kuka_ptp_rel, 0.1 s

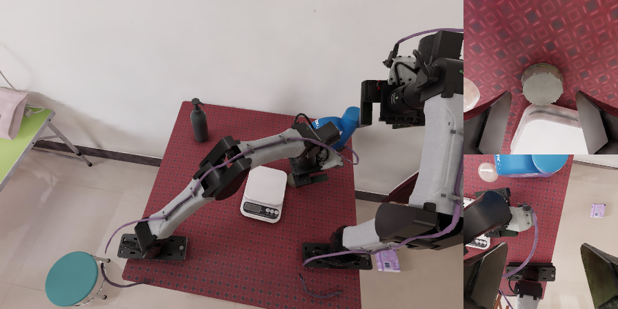R joints -11 84 109 -86 -6 -10, 274 -317 326, 48 1 -87, 1 -100 0, 87. L joints -60 144 127 -57 7 21, 257 -177 39, 3 -29 -96, -99 -14 1, 76. Camera -141 32 864, 49 2 -87, 5 -100 0

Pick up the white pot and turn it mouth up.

L: PTP_REL {A1 0.00, A2 -0.10, A3 -1.46, A4 1.25, A5 -0.01, A6 0.00}
L: GRIP(76.2)
